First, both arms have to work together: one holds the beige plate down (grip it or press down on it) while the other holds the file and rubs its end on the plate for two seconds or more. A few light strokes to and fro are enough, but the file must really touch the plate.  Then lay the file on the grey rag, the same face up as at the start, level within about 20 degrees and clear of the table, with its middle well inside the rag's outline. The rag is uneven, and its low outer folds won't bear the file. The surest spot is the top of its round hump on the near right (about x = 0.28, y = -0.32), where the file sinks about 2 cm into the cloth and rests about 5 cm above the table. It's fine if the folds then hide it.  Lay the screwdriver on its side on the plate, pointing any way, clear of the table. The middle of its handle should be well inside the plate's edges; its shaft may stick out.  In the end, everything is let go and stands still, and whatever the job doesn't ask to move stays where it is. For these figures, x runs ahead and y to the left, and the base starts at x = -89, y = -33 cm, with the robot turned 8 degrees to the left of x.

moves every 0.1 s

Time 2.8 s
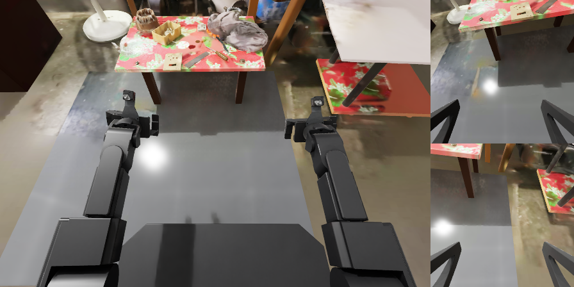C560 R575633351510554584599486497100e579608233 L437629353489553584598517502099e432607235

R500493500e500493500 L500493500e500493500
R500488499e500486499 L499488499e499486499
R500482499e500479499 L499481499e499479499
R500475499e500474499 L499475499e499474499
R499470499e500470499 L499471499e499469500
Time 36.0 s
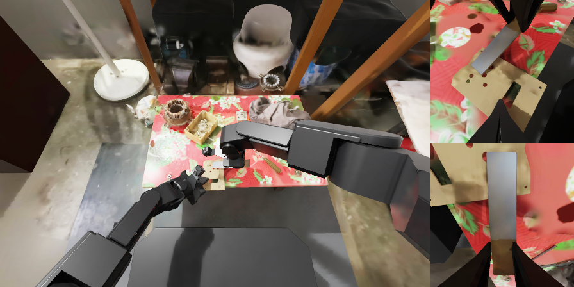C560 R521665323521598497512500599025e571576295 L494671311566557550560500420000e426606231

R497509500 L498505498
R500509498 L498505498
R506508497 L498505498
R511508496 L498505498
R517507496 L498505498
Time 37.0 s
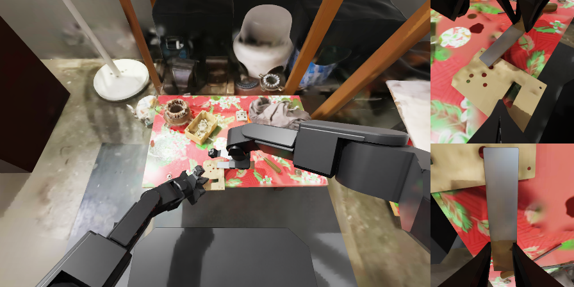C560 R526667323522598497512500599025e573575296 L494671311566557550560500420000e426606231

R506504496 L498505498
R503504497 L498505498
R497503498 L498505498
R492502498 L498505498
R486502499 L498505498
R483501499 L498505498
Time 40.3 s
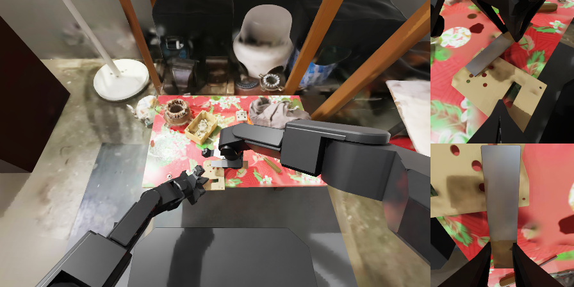C560 R520669324521598498512500599025e566576297 L494671311566557550560500420000e426606231

R502506496 L498505498
R502506496 L498505498
R502506496 L498505498
R502506496 L498505498
R503506496 L498505498
R503506496 L498505498
R502505495 L498505498
R502505495 L498505498
R502505495 L498505498
R502505495 L498505498
R503499495 L498501498
R505494495 L498497498
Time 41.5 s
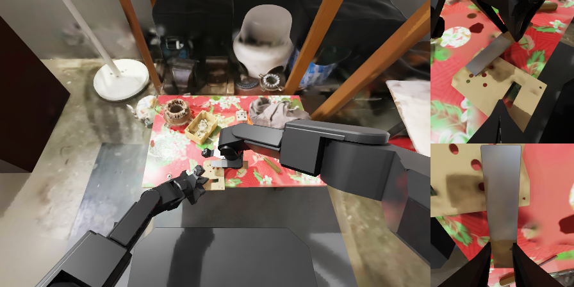C560 R521669324523597498512500599025e567576296 L494671311565558549560501420000e426606230

R513481498500504501490 L498487498
R519470502500507502490 L499478498
R532467513502516504490 L493470496502500498514
R537467523503525506490 L490463500504500497508
R547468529504531507490 L479464497505500497520
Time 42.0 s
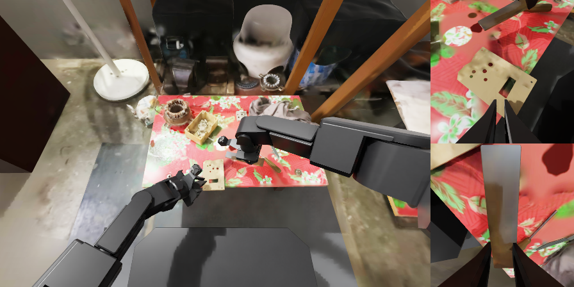C560 R536659326520598492539500592025e584573294 L491664308564561547560499420011e422604225

R552470531504533506490 L472468492504500497513
R554475529503533505490e542483491 L466473486503500499526
R554480528504533504490e535484492 L465472486504500499519
R558486531505533502490 L469471487504501498526
R560490532504534502490 L470473488503501498517
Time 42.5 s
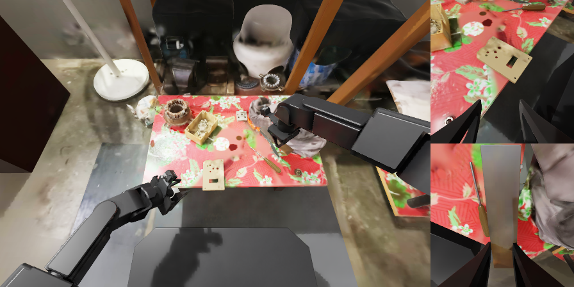C560 R561651338508599488584500555025e601568289 L474656300564561547560499420049e409598216

R564495530503535501490 L479477493503500498515
R566498529503536501490 L486481496504500499507
R561501526502532501490 L498484500503500498500
R555504524502529500490 L501486502503501498500
R536509519502520500490 L503487504503501498500
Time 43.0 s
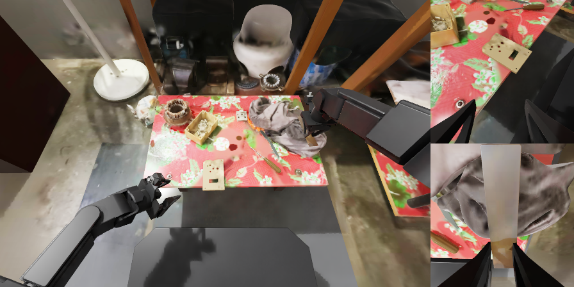C560 R590654348502599489600498506025e604566288 L468653297563561548560500420059e404594212

R515515513501510501490 L502488503503501498500
R499517507501504502490 L502488504503500498500
R497514506501503502490 L502489504503500498500
R501506505501503502490 L503488504503501498500
R502501505501503501490 L502489503503501498500
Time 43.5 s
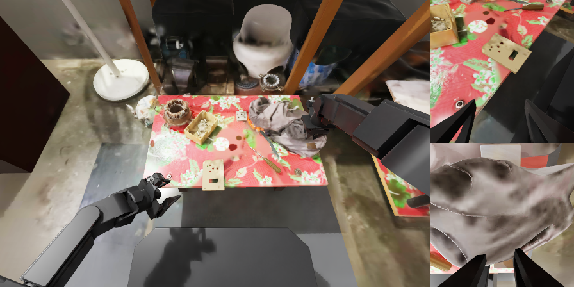C560 R591662350501599489600499501025e597568291 L468653297564561547560500420059e404594212

R501498506 L502488504503500498500
R500497506 L502489504503500498500
R500497505 L502488504503501498500
R500496506 L502489503503501498500
R500497506 L502489504503500498500
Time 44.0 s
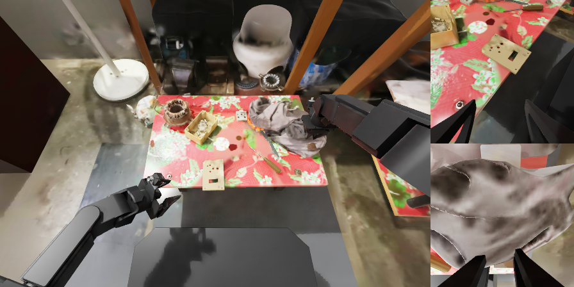C560 R591662350501599489600499501025e597568291 L468653297564560548560500420059e404594212

R500496506 L501489504
R500496505 L502489503503501498500
R499496506 L502489503503501498500
R500496505 L501490503
R499496505 L501489504
R499496505 L501489503
R499496505 L502489504503500498500
R500497505 L502489504503500498500
R500497505 L502489503
R499497505501501501514 L502489503
R499496505501501501514 L502489503
R500496505501501501513 L502489503
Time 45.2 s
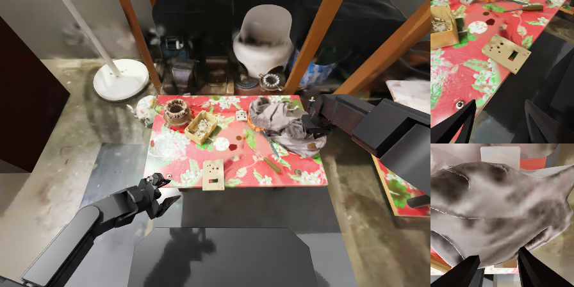C560 R591662350501599489600499501037e596568292 L468653297564560548560500420059e404594212

R499497505 L502489503
R499497505 L502492502
R499497504 L500497501
R499497504 L500499500
R499492505
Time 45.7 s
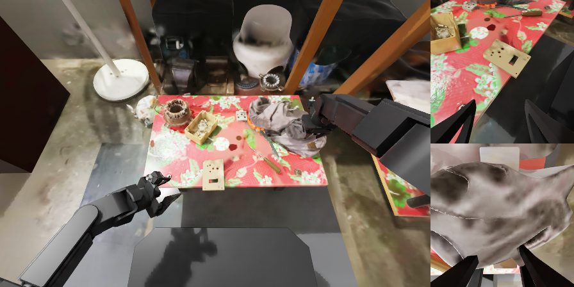C560 R592662350501599489600499500038e597568291 L469651298565559549560501420059e404594212

R498487505
R497477504502499502500
R497469502503498502500
R485474495507489504500
R470484485509481506500
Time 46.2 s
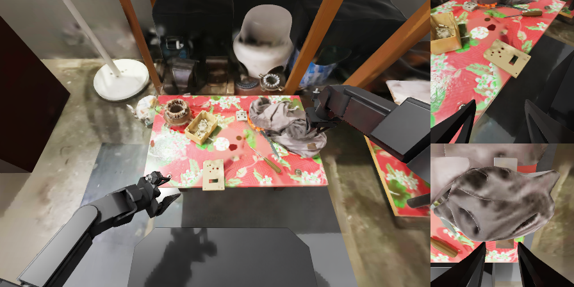C560 R589651349501600494600500507038e607566286 L469650298565558549560501420059e404594212

R456495472511473506500
R449499469513468507500
R447501465513467507505
R450502464513468506505
R457509466509474505500
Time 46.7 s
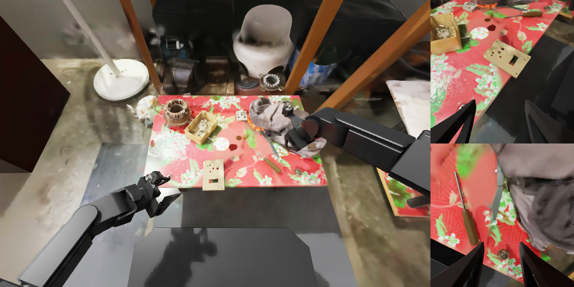C560 R566653336488598515583501556042e615569275 L469650298565558549560501420059e404594212

R463516470507480503500
R473526477504489502500
R476534480500495502500e484523494
R482529487e484521496
R489522491
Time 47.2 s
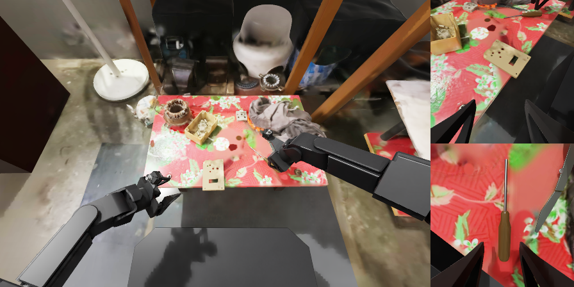C560 R554665325483597517572501569042e611576272 L469650298565558549560501420059e404594212

R500508501
R504502504
R500499504
R500499504
R499499504
R500499504
R500499504
R499499504
R500499504
R499499504
R499499504
R499499504
R499499503
R500504504
R501508505
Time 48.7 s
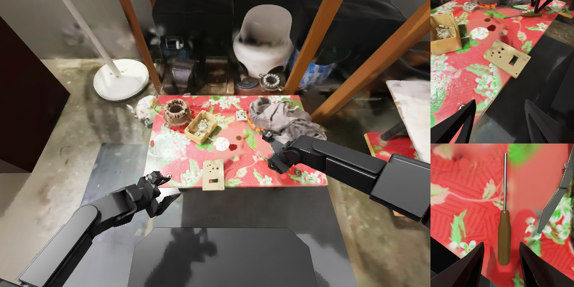C560 R555667325483597517573500569042e610578272 L469650298565558549560501420059e404594212

R502514505
R502517504
R502514502
R502509500
R501505500500500499460
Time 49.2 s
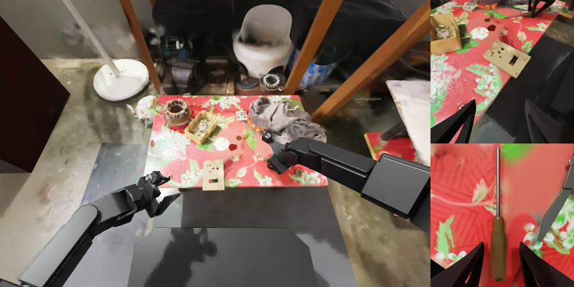C560 R556672327483597518574500568035e607579273 L469650298565558549560501420059e404594212

R500503500500500500460
R498502499499500500474
R498502499499500500481
R498502500500500500481
R498502500500500500481
R497496499
